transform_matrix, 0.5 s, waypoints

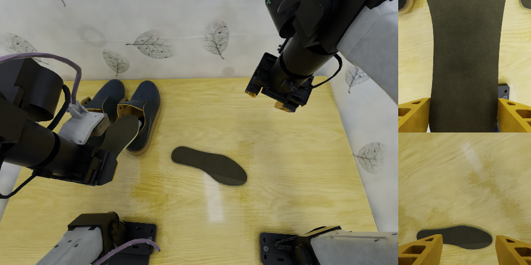R 307 -116 200, 18 7 -98, -39 -91 -14, 46. L 132 237 180, 3 -3 -100, -10 -99 3, 54. Camera 54 1 562, 41 6 -91, 7 -100 -4
right matrix: 0.905 -0.385 0.181 0.307 -0.402 -0.913 0.070 -0.116 0.138 -0.136 -0.981 0.200; gripper: 0.046
left matrix: 0.994 -0.101 0.030 0.132 -0.100 -0.995 -0.029 0.237 0.033 0.026 -0.999 0.180; gripper: 0.054

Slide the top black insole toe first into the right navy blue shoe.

right matrix: 0.905 -0.385 0.181 0.307 -0.402 -0.913 0.070 -0.116 0.138 -0.136 -0.981 0.199
left matrix: 0.995 -0.100 -0.002 0.204 -0.100 -0.995 -0.022 0.232 0.000 0.023 -1.000 0.132; gripper: 0.042
